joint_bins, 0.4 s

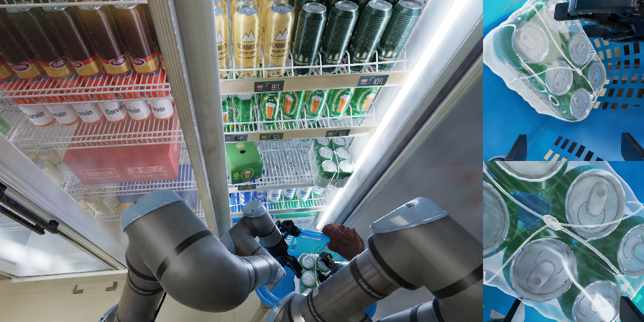R joints 31 -59 157 -194 -73 179, 331 -351 -192, 31 7 -95, 80 53 29, 88. L joints 43 -58 123 -157 -132 1, 307 -190 -108, -46 -48 -74, -59 -46 66, 87. Camera 73 2 890, 60 0 -80, -1 -100 0

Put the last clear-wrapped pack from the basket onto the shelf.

125 125 128 139 135 117 254 125 140 129 110 128 121 255
